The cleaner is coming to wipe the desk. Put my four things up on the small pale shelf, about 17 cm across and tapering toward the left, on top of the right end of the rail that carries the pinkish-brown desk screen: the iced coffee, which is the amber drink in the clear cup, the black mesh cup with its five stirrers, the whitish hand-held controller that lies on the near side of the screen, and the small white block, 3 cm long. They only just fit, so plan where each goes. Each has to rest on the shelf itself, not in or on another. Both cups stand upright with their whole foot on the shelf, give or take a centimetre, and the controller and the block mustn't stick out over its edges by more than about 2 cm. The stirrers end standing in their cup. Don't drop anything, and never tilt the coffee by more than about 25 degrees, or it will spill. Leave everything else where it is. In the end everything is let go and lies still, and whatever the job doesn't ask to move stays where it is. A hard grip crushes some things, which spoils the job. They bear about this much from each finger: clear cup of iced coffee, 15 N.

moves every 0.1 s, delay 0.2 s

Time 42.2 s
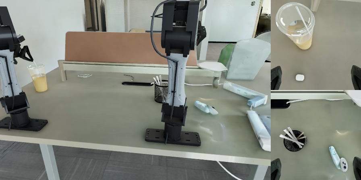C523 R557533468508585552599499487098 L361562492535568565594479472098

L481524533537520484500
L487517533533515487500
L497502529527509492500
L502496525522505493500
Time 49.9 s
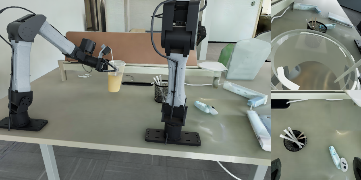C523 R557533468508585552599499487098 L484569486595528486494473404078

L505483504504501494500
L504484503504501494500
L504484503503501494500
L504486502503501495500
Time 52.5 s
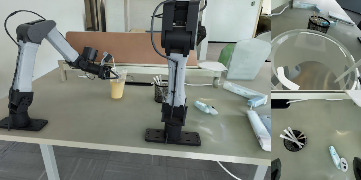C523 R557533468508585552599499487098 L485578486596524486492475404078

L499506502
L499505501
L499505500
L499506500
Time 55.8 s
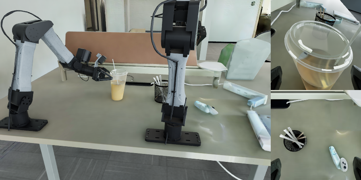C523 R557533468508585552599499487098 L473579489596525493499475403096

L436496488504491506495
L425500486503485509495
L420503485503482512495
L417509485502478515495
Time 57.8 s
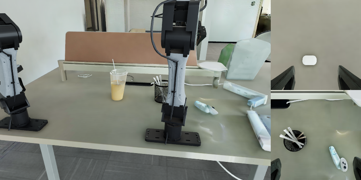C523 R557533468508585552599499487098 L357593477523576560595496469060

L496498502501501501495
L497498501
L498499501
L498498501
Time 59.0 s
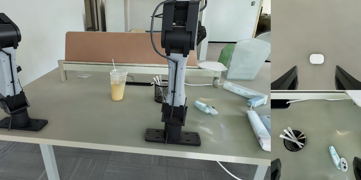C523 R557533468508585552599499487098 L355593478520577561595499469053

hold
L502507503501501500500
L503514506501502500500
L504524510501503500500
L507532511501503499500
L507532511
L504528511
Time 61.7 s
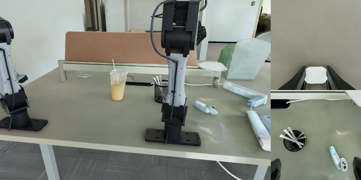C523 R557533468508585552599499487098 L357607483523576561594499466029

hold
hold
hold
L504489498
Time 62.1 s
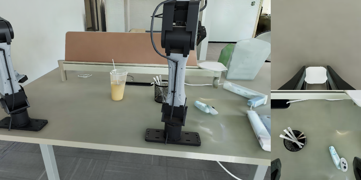C523 R557533468508585552599499487098 L357607483523576561594499466029

L509478497
L529469491500501500500
L547465487500503500500
L566473480499504498500
L575484474496503495500
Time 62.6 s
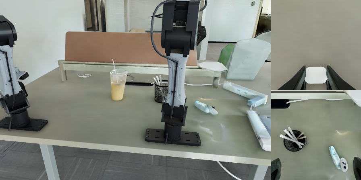C523 R557533468508585552599499487098 L363599482521575562593505463029

L576494472494502494500
L572498472494500494500
L561501475493498495500
L552502478493495496500
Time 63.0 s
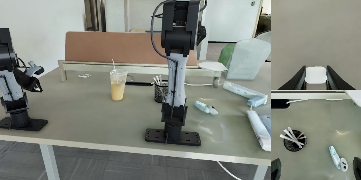C523 R557533468508585552599499487098 L390593475530574560587506451029

L542503483494492498500
L537503486495491499500
L535501490498489499500
L537498494500489499500
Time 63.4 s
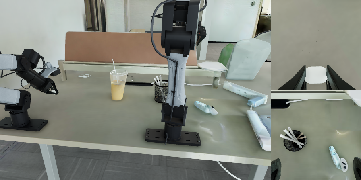C523 R557533468508585552599499487098 L411593466538576553580502441029

L547496495502490499500
L555494498504490498500
L565488500506490495500
L574480504509489490500
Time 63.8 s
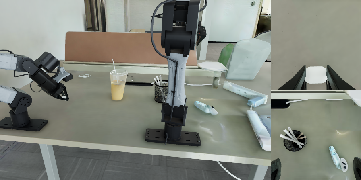C523 R557533468508585552599499487098 L427599456535583543576502434029

L575478506510489487500
L571481505509491487500
L557485509508492487500
L545490511506493489500
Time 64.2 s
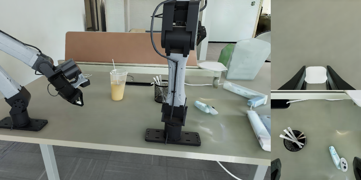C523 R557533468508585552599499487098 L447601452533583545576506435029

L529489511505494490500
L520487510505495492500
L515484509505496492500
L513485508505497494500
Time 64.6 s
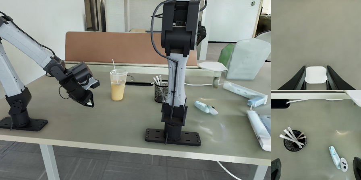C523 R557533468508585552599499487098 L454602453534581548578504438029

L511486508504497495500
L510486507504497495500
L509489506504498496500
L505493504503499497500
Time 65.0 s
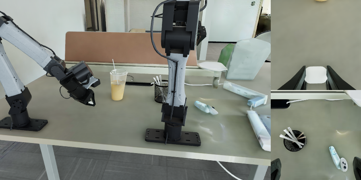C523 R557533468508585552599499487098 L456600455536579550579502439029

L502497502
hold
hold
hold
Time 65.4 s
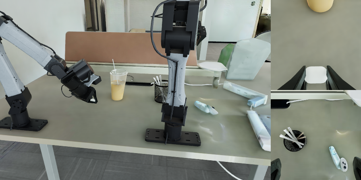C523 R557533468508585552599499487098 L458598456538576553580502440029

hold
L499509500
L499517500
L498524500
L495529499
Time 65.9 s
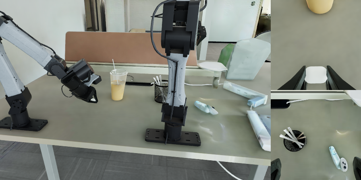C523 R557533468508585552599499487098 L459598456539575553580501440029

L496523499
L498517499
L498511500
L497508499
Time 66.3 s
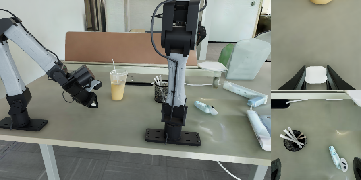C523 R557533468508585552599499487098 L458605456538576553580502440029

L495507499
L493508498
L493508499499500503500
L492509499499500503500
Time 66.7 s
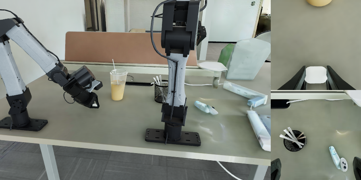C523 R557533468508585552599499487098 L459605456540575553580500440029

L493508498499500503500
L495506498
L498502499
hold
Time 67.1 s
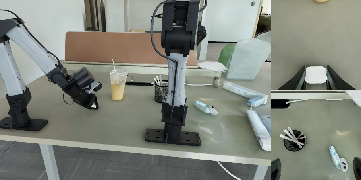C523 R557533468508585552599499487098 L458607456538576553580502440029

hold
L500501499499500501519
L500500499499500501519
L500500499499500501512
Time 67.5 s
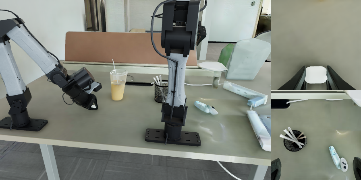C523 R557533468508585552599499487098 L458607456538576553580502440035

hold
hold
hold
hold
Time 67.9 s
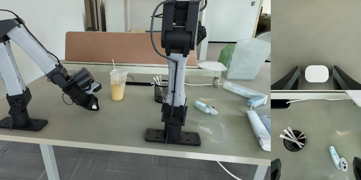C523 R557533468508585552599499487098 L457607456537577553580503440047

hold
hold
L502499500
L502499500
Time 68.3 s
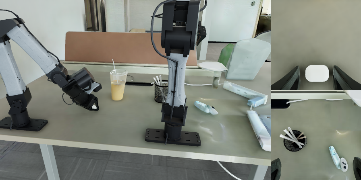C523 R557533468508585552599499487098 L457607455536577552580503440047

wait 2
R505509496 L497490499
R509517492499498500500 L493481497
R517534484497495500494 L483472499
R521542480498491500494 L476467502501499499500
R524551478498487500481 L461465507500497501527
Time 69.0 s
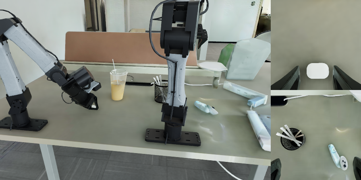C523 R560539465507587548599499486096 L456603455538576552580501440047

R524553479498483500484 L449466511499496504527
R523555482498479499485 L439466514498495507538
R523555483498477498493 L435467514498495508524
R523557483498477498500 L433469514497496509513
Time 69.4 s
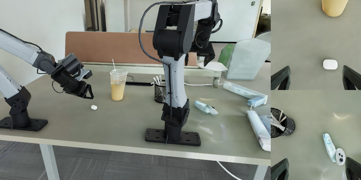C523 R569558455502591541600502493074 L445588460539574556584496446085

R525559483497478498500 L433471512496497510500
R521554487498480498500 L438474509495499509500
R518547491499482498500 L445476506495502508500
R512535497501486498500 L459484501495505507500
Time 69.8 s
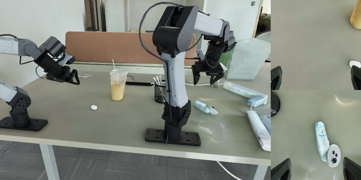C523 R578578447495594535600502508071 L423574468529574561591497459097

R508527500502490499500 L472489497495508506500
R502516502502493499500 L489496493496511504500
R499508502502495500500 L499499493498510502500
R497504502501497502500 L503501494499508501500
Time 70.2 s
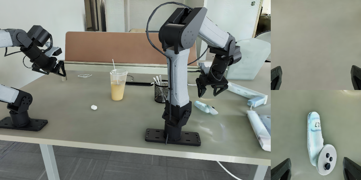C523 R582587445494594534598499518071 L410569471524577559593500462097

R495503501501498503500 L503501496500506501500
R494503500500499503500 L502500498501504500500
R493503499500499504500 L502499499501503500500
R494503499500499503500
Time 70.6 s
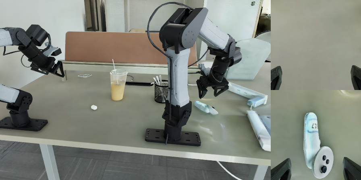C523 R582588446496594535598497520071 L411569470525579556591501458097

R494503499500499503500
R495502498
R497501498
R498500498
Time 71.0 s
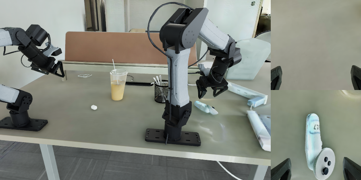C523 R581588446494593536598499521071 L411569469527578556590501456097

R499500498
R499500499
hold
hold
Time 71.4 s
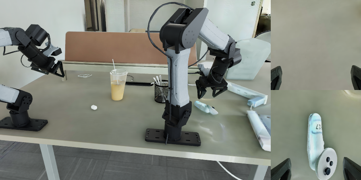C523 R581588446492593535598500521071 L411569469527578556590501456097

hold
R498509504
R496517509500499500500
R496528515
R498532521
R502530523502500497500
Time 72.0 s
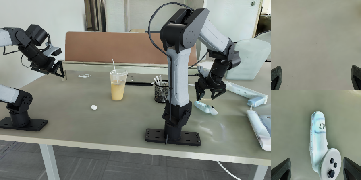C523 R579592446490594534598502522071 L411569469527578556590501456097

R505526523503501496500
R508518521503502495500
R508514519503502495500
R508507514502502495494
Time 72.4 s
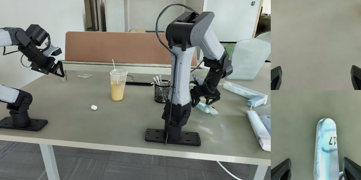C523 R576603451487594533597505523071 L411569469527578556590501456097

R508503510502501495494
R507500506501501496487
R505500504501501496487
R504500503500501497487
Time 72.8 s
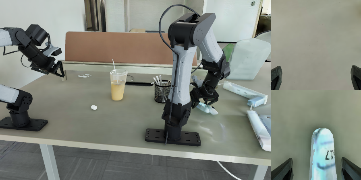C523 R577604453489593535597503523061 L411569469527578556590501456097

R504500503500501497487
R504499503500500497487
R503499502500500498487
R501499501500500499487
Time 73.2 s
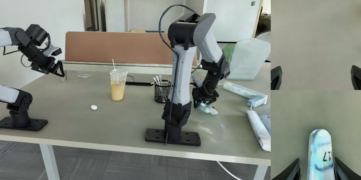C523 R578605454491593535598501522040 L411569469527578556590501456097

R500499501500500500487
R500499501500500500487
R500499500500500500494
R500499501500500500494
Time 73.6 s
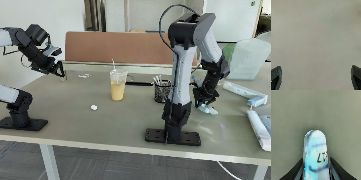C523 R578605454492593535598500522034 L411569469527578556590501456097

R500499501500500500494
R500499500500500500504
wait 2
R500495500
R500491500
R501485500500497500500
R503480501501495499500
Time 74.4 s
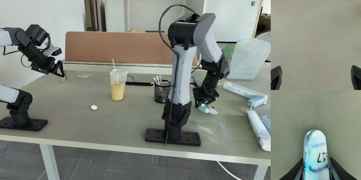C523 R578605454491594534598501522034 L411569469527578556590501456097

R506477503502486498500
R505478503502478498500
R504483503502468499500
R501490502501462501500
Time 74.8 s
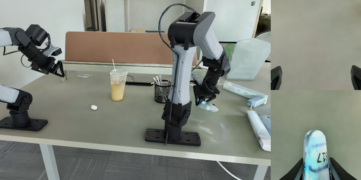C523 R579600454490594532595500531034 L411569469527578556590501456097

R497498501500457503500
R494500500501455503500
R494502499502459503500
R494504498502464503500
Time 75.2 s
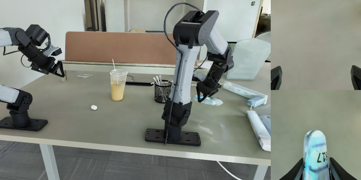C523 R581598455479594525577500564034 L411569469527578556590501456097

R494507497501473504500
R494510498501479504500
R494510498501487503500
R495510498501492503500
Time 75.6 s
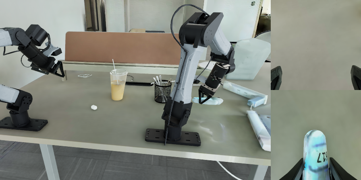C523 R581601455472594519556500583034 L411569469527578556590501456097

R496508499501495502500
R496509499501497502500
R496509498500498503500
R495508497500499503500
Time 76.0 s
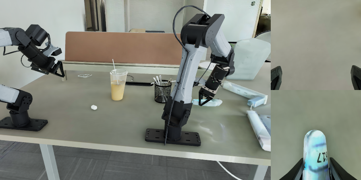C523 R581603455471594518551499586034 L411569469527578556590501456097

R495507497500499503500
R495505497500499503500
R495504497500499503500
R495504497500499503500
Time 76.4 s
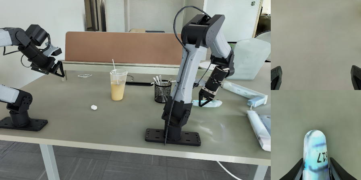C523 R581604455471594518550499586034 L411569469527578556590501456097

R495504497500499503500
R496503498
R497502499
R498500499
